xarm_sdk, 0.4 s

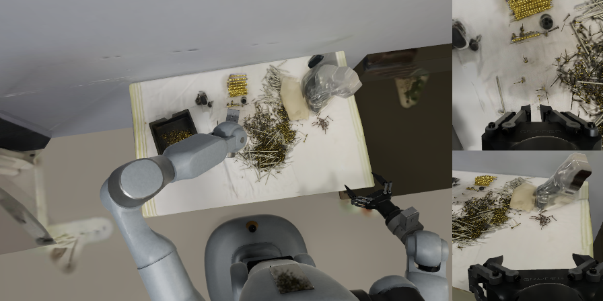R 290 -342 149, 75 22 -62, 28 -96 -1, 102. L 530 61 30, 24 -8 -97, -32 -95 0, 15. Camera 276 117 1230, 16 -2 -99, -14 -99 0
right.set_servo_cartesian([290.4, -342.1, 148.6, -179.5, -51.4, 15.8])
right.set_gripper_position(850)
left.set_servo_cartesian([529.9, 61.4, 30.4, -179.8, -14.9, -18.7])
left.set_gripper_position(125)

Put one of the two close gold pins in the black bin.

left.set_servo_cartesian([529.9, 53.6, 21.2, -179.8, -14.8, -15.8])
left.set_gripper_position(128)
